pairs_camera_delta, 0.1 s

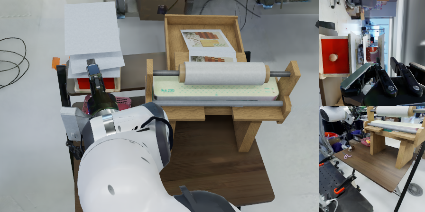R -182 -106 961, -30 -80 52, 5 -56 -83, 31. Camera 1093, 6 -54 -84

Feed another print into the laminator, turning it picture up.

position x=+1 y=-15 z=+7 rotation rx=+0.1 ry=-0.2 rz=+0.1 grip=-1
